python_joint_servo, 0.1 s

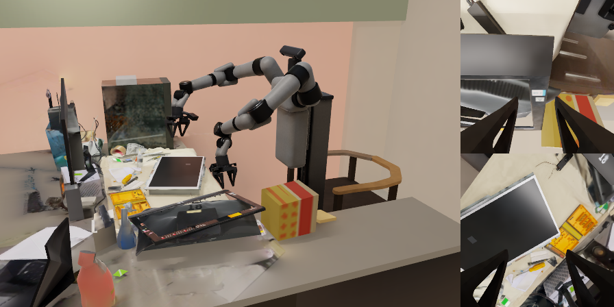R joints -54 60 -47 -96 -13 -22 -72, 490 -220 289, 10 20 -97, 73 65 21, 80. L joints -62 12 -90 -89 32 89 -28, 339 86 126, -8 40 -91, -98 -21 0, 49. Camera 917 1697 901, -32 -88 -34, -94 34 0
right.servo_j([-0.935, 1.050, -0.825, -1.668, -0.229, -0.382, -1.257])
right.gripper.move(0.080)
left.servo_j([-1.077, 0.204, -1.574, -1.552, 0.553, 1.551, -0.491])
left.gripper.move(0.049)

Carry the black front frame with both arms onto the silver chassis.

left.servo_j([-1.074, 0.206, -1.579, -1.554, 0.559, 1.558, -0.489])
left.gripper.move(0.050)
